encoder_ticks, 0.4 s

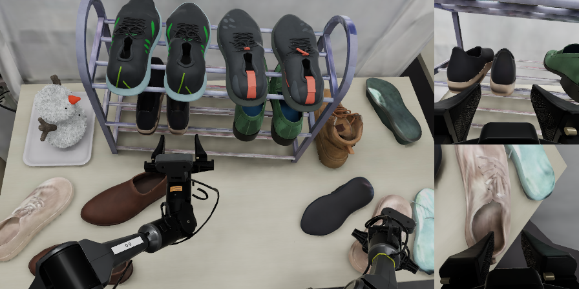R joints -46 78 -31 -39 34 26, 129 -530 96, -2 -49 -87, -66 -65 37, 41. L joints -57 113 -65 -71 -59 43, 400 7 237, 99 -2 -11, -2 -100 6, 76. Camera -3 6 1046, 43 -10 -90, -5 -99 9
1519,2940,1695,1607,2438,2346,41,1403,3332,1313,1240,1372,2533,76

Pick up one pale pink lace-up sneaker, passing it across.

1475,3051,1707,1462,2332,2473,40,1403,3332,1313,1240,1372,2533,76
